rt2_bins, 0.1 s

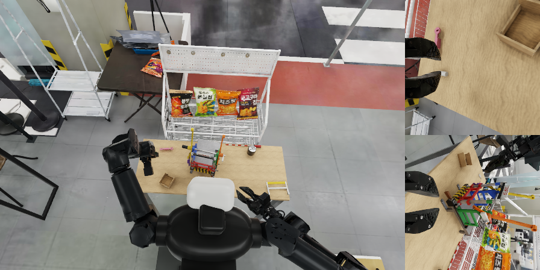R 267 -185 191, 69 59 -42, 65 -76 0, 22. L 511 332 84, 37 -3 -93, -14 99 -9, 25. Camera -125 42 1408, 52 -1 -85, 2 -100 3

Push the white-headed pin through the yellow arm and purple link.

0 128 128 128 128 128 128 194 136 132 127 133 119 122 187
